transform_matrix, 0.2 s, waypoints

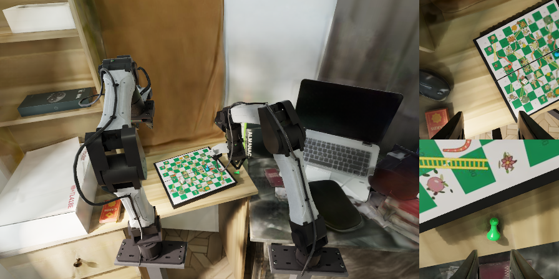R 361 -35 53, 4 -9 -99, 99 13 3, 26. L 272 279 293, 42 1 -91, 4 -100 1, 43. Camera -407 3 714, 82 7 -57, 7 -100 -3
right matrix: -0.126 0.991 0.043 0.361 0.987 0.130 -0.094 -0.035 -0.099 0.030 -0.995 0.053; gripper: 0.026
left matrix: 0.908 0.045 0.416 0.272 0.045 -0.999 0.010 0.279 0.416 0.010 -0.909 0.293; gripper: 0.043

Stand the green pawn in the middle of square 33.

right matrix: -0.138 0.989 0.045 0.362 0.985 0.142 -0.100 -0.033 -0.106 0.031 -0.994 0.052; gripper: 0.025
left gripper: 0.044
